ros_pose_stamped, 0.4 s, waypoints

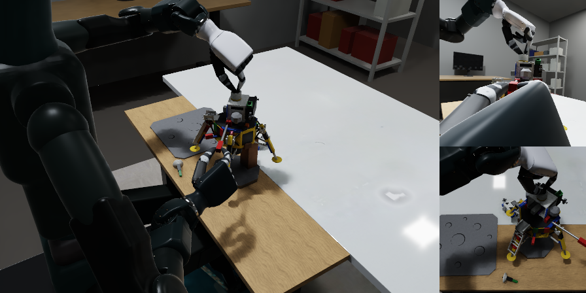R 342 -165 218, 57 75 34, 78 -62 6, 11, tips -31 66 212, -23 95 206, -28 67 143, -46 80 131, -69 90 130. L 468 -52 293, 7 -29 -95, 60 -75 27, 3, tips 10 82 216, 3 108 212, 16 74 153, 34 84 140, 58 94 142. Camera -34 -789 747, 42 69 -58, 85 -52 -1
right_pose: {position: {x: 0.3420, y: -0.1652, z: 0.2185}, orientation: {x: -0.507, y: -0.271, z: -0.744, w: 0.342}}
right_gripper: {position: 0.0109}
right_thumb: {thumb_x: -0.0313, thumb_y: 0.0662, thumb_z: 0.2123}
right_index: {index_x: -0.0227, index_y: 0.0954, index_z: 0.2056}
right_middle: {middle_x: -0.0280, middle_y: 0.0668, middle_z: 0.1433}
right_ring: {ring_x: -0.0458, ring_y: 0.0799, ring_z: 0.1308}
right_little: {little_x: -0.0692, little_y: 0.0896, little_z: 0.1300}
left_pose: {position: {x: 0.4681, y: -0.0518, z: 0.2927}, orientation: {x: 0.936, y: 0.316, z: -0.016, w: 0.151}}
left_gripper: {position: 0.0034}
left_thumb: {thumb_x: 0.0099, thumb_y: 0.0824, thumb_z: 0.2156}
left_index: {index_x: 0.0030, index_y: 0.1084, index_z: 0.2119}
left_middle: {middle_x: 0.0157, middle_y: 0.0735, middle_z: 0.1529}
left_ring: {ring_x: 0.0342, ring_y: 0.0842, ring_z: 0.1405}
left_little: {little_x: 0.0582, little_y: 0.0942, little_z: 0.1422}

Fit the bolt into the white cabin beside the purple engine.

right_pose: {position: {x: 0.3463, y: -0.1588, z: 0.2136}, orientation: {x: -0.509, y: -0.266, z: -0.747, w: 0.335}}
right_gripper: {position: 0.0000}
right_index: {index_x: -0.0227, index_y: 0.0960, index_z: 0.2059}
right_middle: {middle_x: -0.0279, middle_y: 0.0668, middle_z: 0.1431}
left_pose: {position: {x: 0.4651, y: -0.0489, z: 0.2818}, orientation: {x: 0.938, y: 0.315, z: -0.023, w: 0.141}}
left_gripper: {position: 0.0002}
left_thumb: {thumb_x: 0.0099, thumb_y: 0.0822, thumb_z: 0.2157}
left_index: {index_x: 0.0030, index_y: 0.1085, index_z: 0.2120}
